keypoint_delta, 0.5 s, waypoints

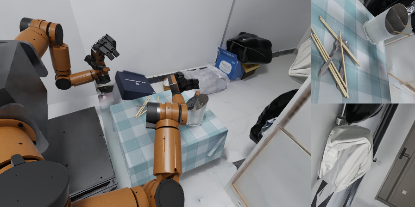R 215 545 672, 99 -3 16, 16 30 -94, 25, tips -95 -80 142, -87 -103 146, -63 -119 143, -37 -90 43, -19 -109 35. L -245 488 812, 60 50 -62, 64 -77 1, 84, tips -95 67 155, -127 154 152, -103 174 151, -37 90 43, -19 109 35. Camera 794, 0 70 72, 100 0 0

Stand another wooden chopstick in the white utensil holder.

R401426560491554519478584546t500500500i500499500r500500500l500500500 L500500500497503500503497500t501500500i500500500m499501500r500500500
